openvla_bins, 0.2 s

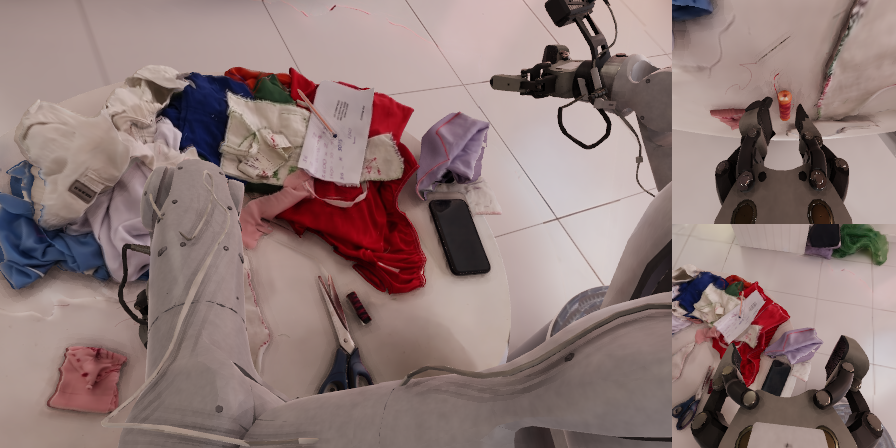R 277 -236 890, -63 -31 71, 77 -38 52, 121. L -227 157 798, -29 72 64, 96 21 20, 28. Camera 822, 28 -51 -81

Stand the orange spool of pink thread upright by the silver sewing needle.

128 128 128 128 128 128 255 127 129 130 129 128 128 66
